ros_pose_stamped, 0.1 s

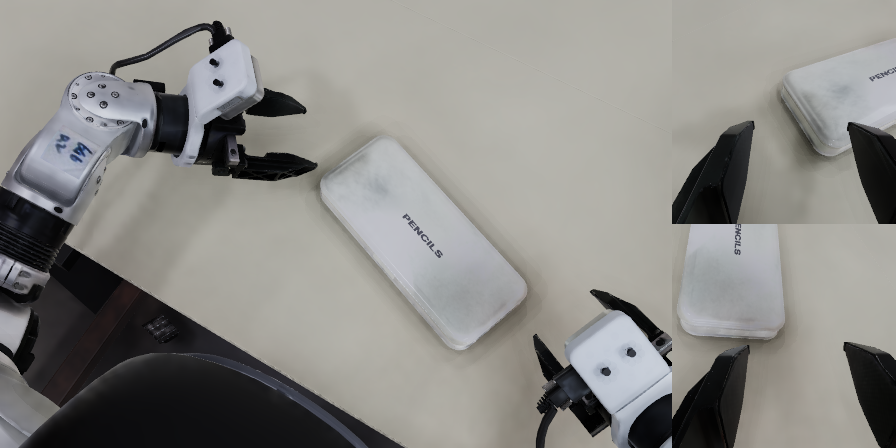R 298 -98 78, 49 68 -55, 87 -37 32, 52. L 326 181 70, 58 -68 -45, -74 -67 6, 52. Camera 72 -17 669, 31 19 -93, 53 -85 0
right_pose: {position: {x: 0.2979, y: -0.0979, z: 0.0777}, orientation: {x: -0.689, y: -0.547, z: -0.458, w: 0.131}}
right_gripper: {position: 0.0521}
left_pose: {position: {x: 0.3259, y: 0.1805, z: 0.0703}, orientation: {x: 0.786, y: -0.330, z: 0.466, w: 0.237}}
left_gripper: {position: 0.0519}

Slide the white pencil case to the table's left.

right_pose: {position: {x: 0.2879, y: -0.0863, z: 0.0719}, orientation: {x: -0.662, y: -0.599, z: -0.436, w: 0.113}}
right_gripper: {position: 0.0506}
left_pose: {position: {x: 0.3177, y: 0.1719, z: 0.0632}, orientation: {x: 0.788, y: -0.340, z: 0.460, w: 0.228}}
left_gripper: {position: 0.0511}
